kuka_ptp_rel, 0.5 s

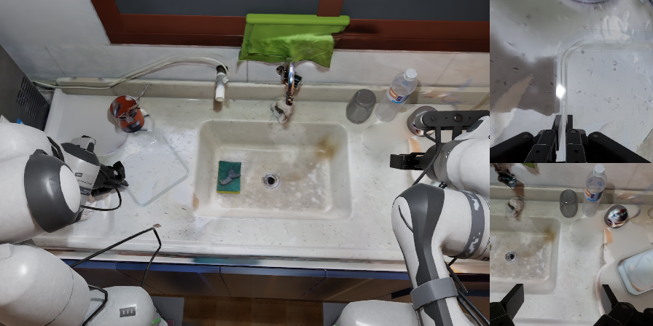R joints -3 -63 -7 -162 -3 126 -10, 345 -357 389, 45 -1 -89, 3 -100 2, 88. L joints 12 11 6 -151 -55 152 30, 397 393 39, 15 -34 -93, 59 -72 36, 9. Camera -14 -10 1171, 40 3 -92, 4 -100 -1

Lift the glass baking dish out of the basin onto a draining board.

L: PTP_REL {A1 -0.04, A2 0.10, A3 -0.04, A4 -0.04, A5 -0.13, A6 0.27, A7 0.13}
L: GRIP(48.2)
